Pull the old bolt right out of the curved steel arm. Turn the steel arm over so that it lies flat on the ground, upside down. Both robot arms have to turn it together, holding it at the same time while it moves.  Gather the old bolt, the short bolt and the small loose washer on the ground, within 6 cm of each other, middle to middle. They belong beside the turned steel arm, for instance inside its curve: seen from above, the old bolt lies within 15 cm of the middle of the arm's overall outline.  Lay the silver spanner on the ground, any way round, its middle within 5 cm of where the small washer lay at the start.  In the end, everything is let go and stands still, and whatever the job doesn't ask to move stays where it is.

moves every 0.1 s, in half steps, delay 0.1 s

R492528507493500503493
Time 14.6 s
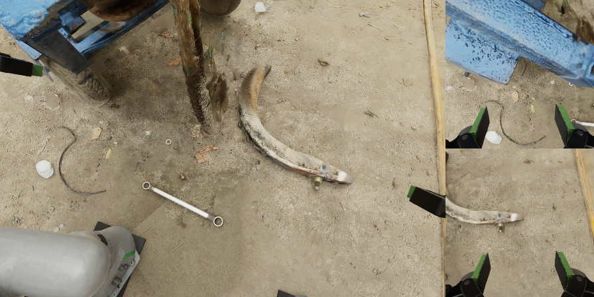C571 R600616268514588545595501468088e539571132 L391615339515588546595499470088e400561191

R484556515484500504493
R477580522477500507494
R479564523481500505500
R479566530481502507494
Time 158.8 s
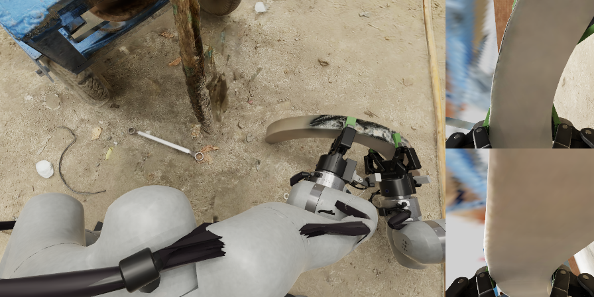C571 R618665319489486598459591508065e593561226 L591660327544497590513599497067e481579238

R472378507497492508490 L467378504489492504490
R459392510489486511490 L453392506482488509490
R446410511480482514490 L439410505471484514490
R437422510472482517490 L431422504465482514490
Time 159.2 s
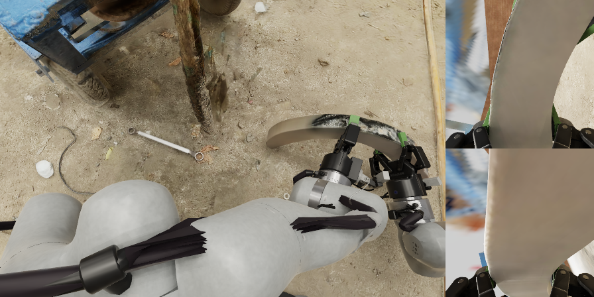C571 R616661317487498599458591496065e585554217 L589656325542509590512598484067e477573240

R433430509470482516490 L426430503461482515490
R431432510468482517490 L424432504460482514490
R432434512467482515490 L425438506459484512490
R432438514467484515490 L426442508459484510490
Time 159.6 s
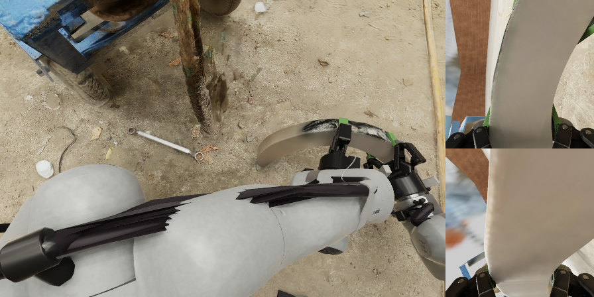C571 R609663315479523595455584470065e576549209 L581659322533534588508592461067e470566242

R435446515467484513490 L428450509459486510490
R435452515467484513490 L429456511456486509490
R436458517466484511490 L429464511455486507490
R437464521465486510490 L430470515457486504490
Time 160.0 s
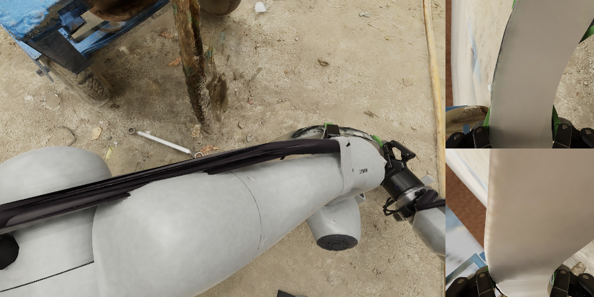C571 R601668312472545585455572447065e570546204 L573665318525558578509579439067e464562245

R437470525462486508490 L430474515457488504490
R437476527462486508490 L431478516458488502490
R438482529462488507490 L431484516457490500490
R439488531461488505490 L432488514456490498490
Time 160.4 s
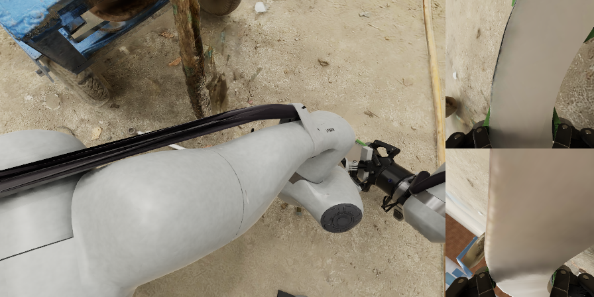C571 R592674309465564568458554427065e567546204 L565675315517577561514560421067e462560249

R500500500500500500490 L500500500500500500490
R500500500500500500490 L500500500500500500490
R508478514 L507474512
R505470524506496498490 L503472518504496499490
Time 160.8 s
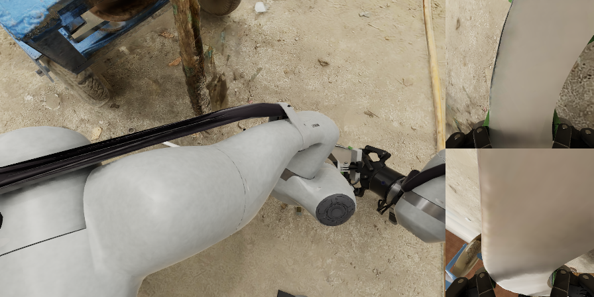C571 R592678305464566566457551426065e567546204 L564680312517579559512557419067e462561249

R505466528506496498490 L502468521503496497490
R505466528506496498490 L502468521503496497490
R504462531503496497490 L503460523
R504458531501498497490 L503454525499496496490
R505466535492498497490 L503458529490498495490
R507472538484500498490 L504462533481498497490
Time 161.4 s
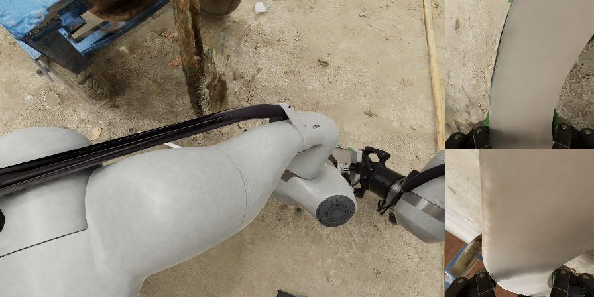C571 R592679305464568565457550424065e567546205 L564680312516580557513556418067e463561250

R508486546476502499490 L506474543473502496490
R507500555471506498490 L506482554470506495490
R508514559470506501490 L508494557468508495490
R511526560468508502490 L508502559468508495490
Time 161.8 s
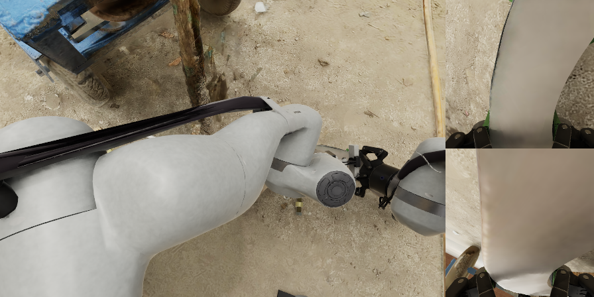C571 R592683305466578553457537418065e568547208 L565686312517589542514540409066e463563255

R514536557468506502490 L511508556466508496490
R516542552468508502490 L514512551465508494490
R518546547468508502490 L514514546465508494490
R519548542468506502490 L514514542467508492490
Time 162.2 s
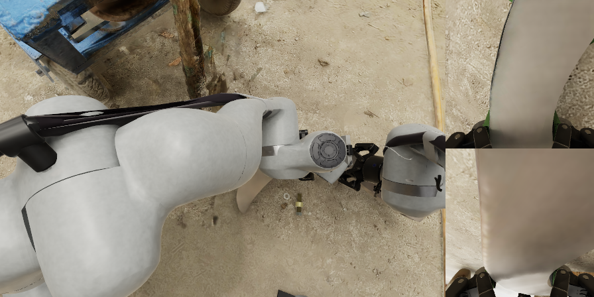C571 R593692306466586537454519413065e571550217 L565696313517596522510521403066e465568264

R516530541480504499490 L511494539477506492490
R515524537483504500490 L510488535480504493490
R513520533483504500490 L508486531479504495490
R513506533485504500490 L508476531481504495490
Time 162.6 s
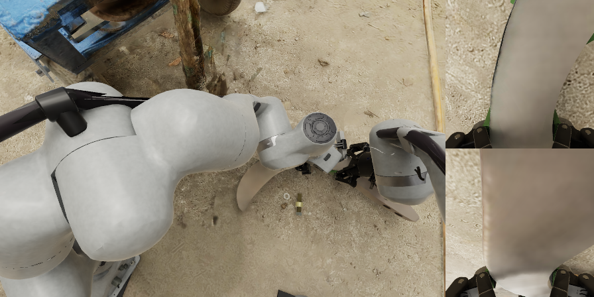C571 R594700306466591524451505413065e574554225 L566704313518598508508506400066e466574273

R511498534489502500490 L506470532484502493490
R510492537 L504466533491502493490
R508490538 L502466533495500493490
R508488538 L502468533498500494490
